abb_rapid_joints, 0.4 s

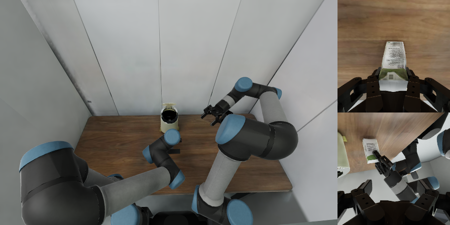R joints -205 -68 80 -38 -61 31, 461 -180 235, -51 77 -38, -86 -43 28, 80. L joints -236 -99 136 -141 -69 125, 406 42 89, 42 1 -91, -2 100 1, 39. Camera -63 73 926, 65 -3 -76, -3 -100 1
T_ROB_R: MoveAbsJ [-204.5,-68.0,80.5,-38.3,-60.8,31.2], vmax, fine, tool0;
T_ROB_R: g_MoveTo 80.3;
T_ROB_L: MoveAbsJ [-236.4,-98.6,136.3,-141.4,-69.1,125.1], vmax, fine, tool0;
T_ROB_L: g_MoveTo 39.1;

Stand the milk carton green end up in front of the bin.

T_ROB_R: MoveAbsJ [-204.6,-68.0,80.4,-38.3,-60.9,31.2], vmax, fine, tool0;
T_ROB_R: g_MoveTo 80.7;
T_ROB_L: MoveAbsJ [-236.5,-97.5,136.9,-143.1,-69.1,125.1], vmax, fine, tool0;
T_ROB_L: g_MoveTo 57.9;
